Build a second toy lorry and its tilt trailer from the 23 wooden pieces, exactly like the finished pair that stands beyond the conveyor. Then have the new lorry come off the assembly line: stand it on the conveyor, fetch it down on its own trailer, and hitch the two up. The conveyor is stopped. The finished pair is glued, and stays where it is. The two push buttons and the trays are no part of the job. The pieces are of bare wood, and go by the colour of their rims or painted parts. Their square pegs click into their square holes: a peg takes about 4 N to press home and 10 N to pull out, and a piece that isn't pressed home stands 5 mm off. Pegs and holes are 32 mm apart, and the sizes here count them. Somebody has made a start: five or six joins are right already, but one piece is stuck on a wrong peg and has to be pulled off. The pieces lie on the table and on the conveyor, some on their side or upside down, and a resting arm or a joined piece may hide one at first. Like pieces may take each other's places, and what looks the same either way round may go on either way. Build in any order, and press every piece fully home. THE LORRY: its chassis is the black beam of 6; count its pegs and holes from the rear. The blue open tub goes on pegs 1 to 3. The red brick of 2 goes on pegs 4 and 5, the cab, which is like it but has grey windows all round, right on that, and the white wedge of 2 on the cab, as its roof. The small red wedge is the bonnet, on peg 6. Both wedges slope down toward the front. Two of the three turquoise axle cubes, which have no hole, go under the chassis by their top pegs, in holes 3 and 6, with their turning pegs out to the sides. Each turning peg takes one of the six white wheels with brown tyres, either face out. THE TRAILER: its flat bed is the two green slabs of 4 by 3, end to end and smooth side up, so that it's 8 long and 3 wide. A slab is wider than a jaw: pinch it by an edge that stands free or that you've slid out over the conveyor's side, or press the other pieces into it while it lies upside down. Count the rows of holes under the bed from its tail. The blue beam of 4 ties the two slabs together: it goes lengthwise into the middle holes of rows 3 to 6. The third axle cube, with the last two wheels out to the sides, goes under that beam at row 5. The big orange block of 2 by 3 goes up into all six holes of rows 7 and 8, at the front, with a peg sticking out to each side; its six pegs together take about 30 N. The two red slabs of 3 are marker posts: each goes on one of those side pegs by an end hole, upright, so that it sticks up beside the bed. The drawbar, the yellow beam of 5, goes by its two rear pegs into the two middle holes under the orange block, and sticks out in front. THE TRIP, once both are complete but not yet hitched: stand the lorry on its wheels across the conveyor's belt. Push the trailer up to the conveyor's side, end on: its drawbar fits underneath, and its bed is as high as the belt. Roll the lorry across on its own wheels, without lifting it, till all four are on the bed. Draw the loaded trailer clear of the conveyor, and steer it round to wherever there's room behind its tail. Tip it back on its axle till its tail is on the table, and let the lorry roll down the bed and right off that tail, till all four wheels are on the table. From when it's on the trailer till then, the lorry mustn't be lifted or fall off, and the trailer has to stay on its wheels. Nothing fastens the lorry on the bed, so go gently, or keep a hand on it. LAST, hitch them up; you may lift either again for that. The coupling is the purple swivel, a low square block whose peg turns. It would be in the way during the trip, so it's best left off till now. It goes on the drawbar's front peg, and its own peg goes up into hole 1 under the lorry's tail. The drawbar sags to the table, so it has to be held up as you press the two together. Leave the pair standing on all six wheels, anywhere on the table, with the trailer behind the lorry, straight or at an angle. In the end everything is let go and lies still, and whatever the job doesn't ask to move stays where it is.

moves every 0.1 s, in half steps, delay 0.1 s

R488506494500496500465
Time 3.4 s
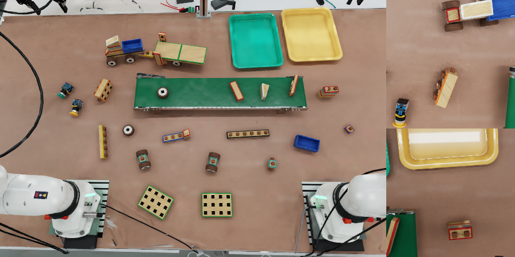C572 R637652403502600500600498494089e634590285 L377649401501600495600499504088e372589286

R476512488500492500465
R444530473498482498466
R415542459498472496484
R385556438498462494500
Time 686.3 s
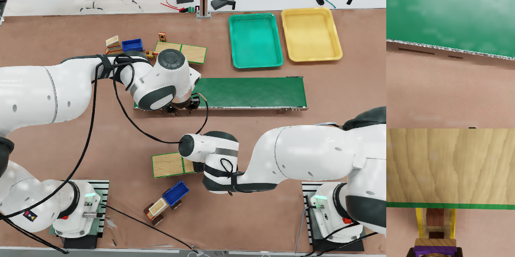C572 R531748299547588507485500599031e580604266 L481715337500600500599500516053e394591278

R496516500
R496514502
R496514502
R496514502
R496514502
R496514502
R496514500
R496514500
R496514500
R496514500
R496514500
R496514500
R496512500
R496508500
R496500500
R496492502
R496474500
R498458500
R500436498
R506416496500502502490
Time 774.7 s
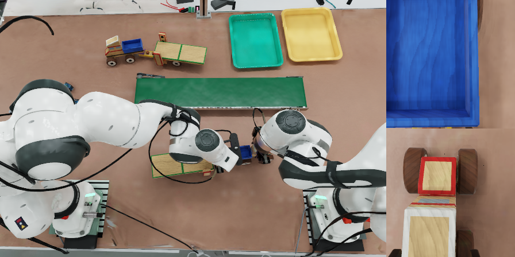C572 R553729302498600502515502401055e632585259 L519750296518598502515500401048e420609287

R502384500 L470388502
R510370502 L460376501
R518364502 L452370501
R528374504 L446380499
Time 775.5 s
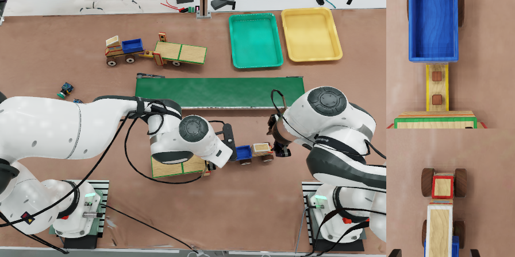C572 R561698302498600503514503401055e660590243 L509720294518598502515499401048e400592274

R498484502 L494482506
R492494502 L504492506
R492496502 L508494504
R492496502 L510492506
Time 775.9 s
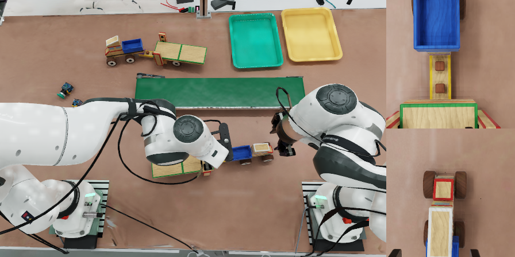C572 R562696302497600503514503401055e663592241 L506717294517599503515500401048e397590270

R490496504 L512492506
R490496504 L512492506
R490500502 L512492504
R492504502 L512492502
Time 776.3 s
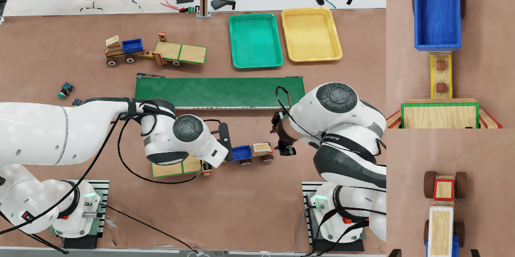C572 R562694303498600503515503401055e662591242 L506717295517598503514501401048e397590270

R494506500 L510492500
R494506498 L508496500
R496504498
R496502496
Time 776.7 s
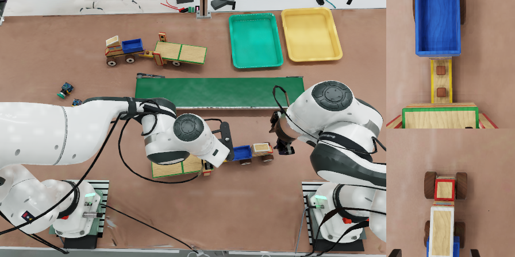C572 R561695303499600502515502401055e661590243 L507716295518598503514501401048e397590270

R498498496
R498498496
R498498496
R498498496
R498498496
R498498496
R498498496
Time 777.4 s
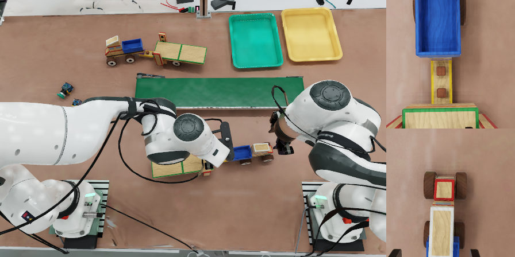C572 R561695303499600502515502401055e660590243 L507716295518598503514501401048e397590270

hold
hold
hold
hold
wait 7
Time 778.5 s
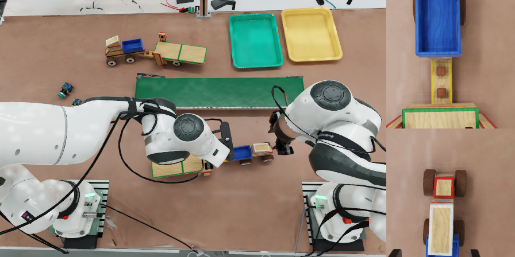C572 R560695303499600502515502401055e660590243 L507716295518598503514500401048e397590271

R504502498
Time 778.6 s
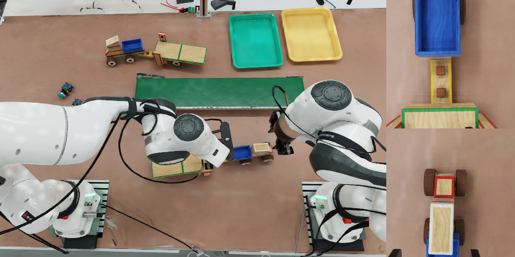C572 R560695303498600502515502401055e660590243 L507716295518598503514500401048e397590271

done
